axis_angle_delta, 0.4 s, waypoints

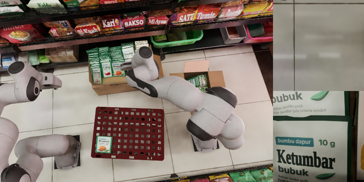R 429 -41 218, 16 20 -97, 11 -98 -18, 62. L 323 477 293, -4 0 -100, 1 -100 0, 78. Camera -33 -3 1273, 28 -3 -96, -12 -99 0

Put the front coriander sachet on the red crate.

right position: 0.1 1.6 0.1; rotation: 0.10 0.05 -0.99 5.0; gripper: 6.2
